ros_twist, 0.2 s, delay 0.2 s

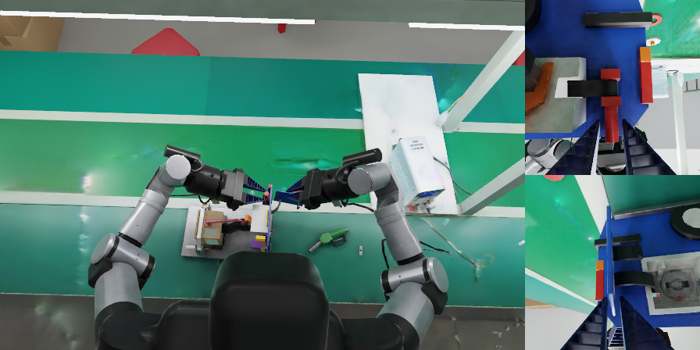R 440 -94 184, 11 62 -77, -98 18 0, 16. L 431 -17 190, -4 -87 -50, 100 -4 0, 26. Camera 30 -11 1227, 41 0 -91, 3 -100 1

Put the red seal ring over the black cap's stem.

right_twist: {linear: {x: -0.014, y: -0.084, z: 0.100}, angular: {x: 0.00, y: 0.00, z: 0.00}}
right_gripper: {position: 0.016}
left_twist: {linear: {x: 0.013, y: 0.094, z: 0.076}, angular: {x: 0.02, y: -0.23, z: -0.09}}
left_gripper: {position: 0.066}
